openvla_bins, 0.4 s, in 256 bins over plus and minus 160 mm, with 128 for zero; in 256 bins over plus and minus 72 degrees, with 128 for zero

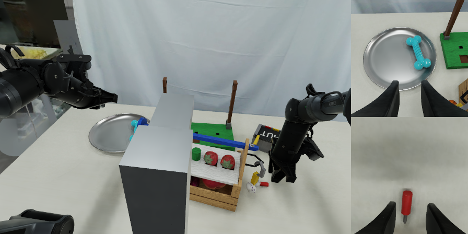R 298 174 656, -8 84 54, -12 53 -84, 29. L -214 -41 598, 11 14 98, 99 8 -12, 22. Camera 566, 0 -83 -56

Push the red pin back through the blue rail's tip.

128 128 128 128 128 128 78 128 128 128 128 128 128 57
